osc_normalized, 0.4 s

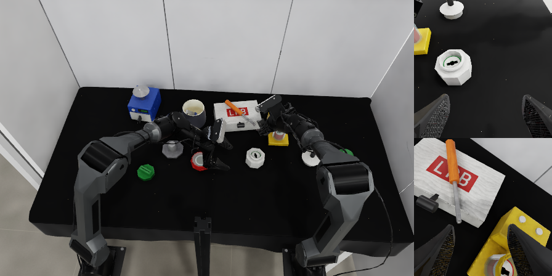R 448 -209 115, 69 26 -67, 52 -83 22, 53. L 299 -71 99, -9 -76 -64, -99 13 -1, 76. Camera -243 -19 961, 58 1 -81, 2 -100 0

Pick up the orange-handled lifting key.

[0.164, 0.185, -0.024, 0.150, 0.066, 0.120, -0.09, 0.000, 0.000, 0.000, 0.000, 0.000, 0.000, -0.52]
